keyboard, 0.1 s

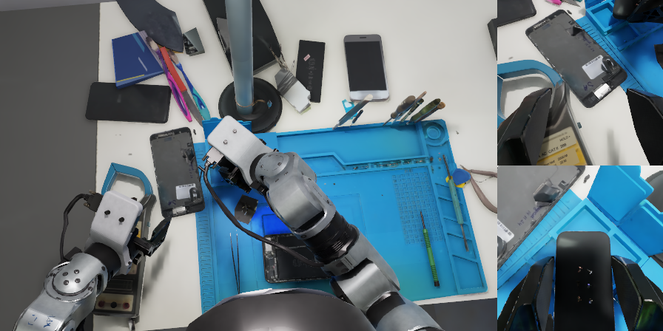R -25 669 212, -46 79 40, 64 -1 77, 42. L -148 632 118, 36 64 68, 89 -1 -46, 56. Camera 711, 0 96 29, 100 0 0

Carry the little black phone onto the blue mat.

R> a1 k1 l2 x18
